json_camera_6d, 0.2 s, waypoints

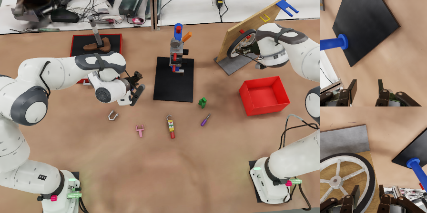R 425 -301 1279, -45 -12 89, -84 40 -37, 39. L -118 -143 1313, 33 -26 91, -51 76 40, 41. Camera 1267, -1 -41 -91
{"right": {"position": [0.425, -0.301, 1.279], "rotation": [0.315, 0.907, 0.279, -0.837, 0.404, -0.369], "gripper": 0.039}, "left": {"position": [-0.118, -0.143, 1.313], "rotation": [0.797, 0.592, -0.119, -0.506, 0.762, 0.404], "gripper": 0.041}}

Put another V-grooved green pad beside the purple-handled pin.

{"right": {"position": [0.426, -0.301, 1.279], "rotation": [0.314, 0.908, 0.278, -0.837, 0.403, -0.370], "gripper": 0.038}, "left": {"position": [-0.172, -0.163, 1.315], "rotation": [0.922, 0.343, -0.180, -0.275, 0.907, 0.320], "gripper": 0.040}}
